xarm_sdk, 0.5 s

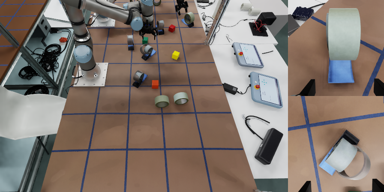R 468 -139 163, 6 1 -100, -99 12 -6, 88. L 840 370 62, 33 -52 -79, -84 -54 1, 88. Camera 430 -1154 989, -1 50 -86, 100 0 -1
right.set_servo_cartesian([468.4, -138.6, 163.1, -176.8, 1.1, -96.7])
right.set_gripper_position(850)
left.set_servo_cartesian([839.8, 369.8, 62.0, 179.5, -38.0, -56.7])
left.set_gripper_position(849)

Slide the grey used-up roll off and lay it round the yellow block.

right.set_servo_cartesian([444.7, -135.2, 126.6, -175.1, -1.8, -61.2])
right.set_gripper_position(849)
left.set_gripper_position(848)
